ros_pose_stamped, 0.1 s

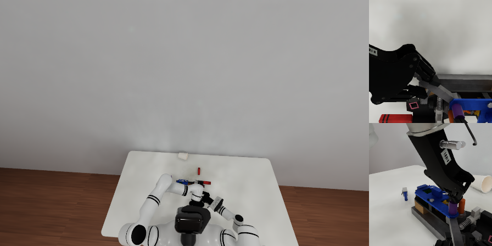R 305 -83 86, 60 69 -41, 75 -66 -1, 25. L 357 -34 120, 51 -3 -86, 7 100 0, 2. Camera -51 22 1338, 66 3 -75, 4 -100 0
right_pose: {position: {x: 0.3048, y: -0.0835, z: 0.0863}, orientation: {x: -0.766, y: -0.341, z: -0.496, w: 0.227}}
right_gripper: {position: 0.0247}
left_pose: {position: {x: 0.3570, y: -0.0335, z: 0.1198}, orientation: {x: 0.032, y: 0.964, z: -0.007, w: 0.265}}
left_gripper: {position: 0.0019}

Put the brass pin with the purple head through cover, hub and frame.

right_pose: {position: {x: 0.3053, y: -0.0865, z: 0.1027}, orientation: {x: -0.764, y: -0.345, z: -0.497, w: 0.223}}
right_gripper: {position: 0.0256}
left_pose: {position: {x: 0.3571, y: -0.0336, z: 0.1198}, orientation: {x: 0.033, y: 0.963, z: -0.008, w: 0.266}}
left_gripper: {position: 0.0024}
